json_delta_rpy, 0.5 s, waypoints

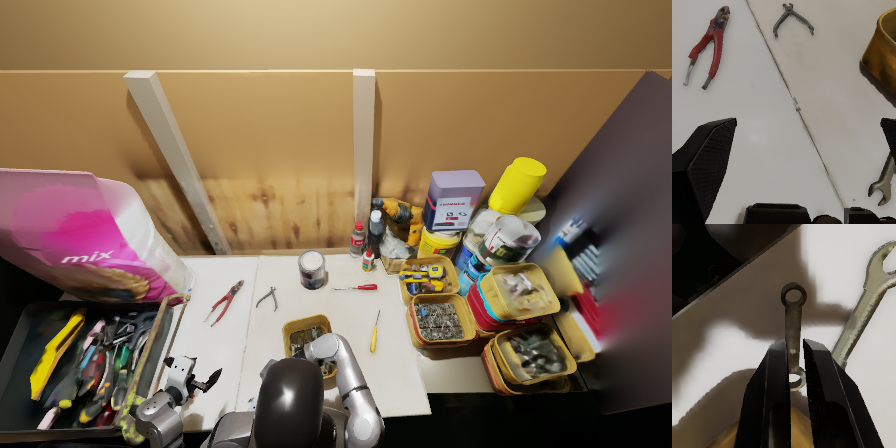R 105 104 59, -17 7 -98, 47 88 -2, 7. L 160 291 187, 76 -27 -59, -31 -95 4, 82. Camera -50 -61 1051, 66 0 -75, 3 -100 2

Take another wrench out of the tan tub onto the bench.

{"right": {"position": {"x": 3.6, "y": 1.3, "z": -41.5}, "rotation": {"roll": 0.8, "pitch": -0.6, "yaw": -0.8}, "grip": 0.00}, "left": {"position": {"x": 0.0, "y": 0.1, "z": 0.0}}}
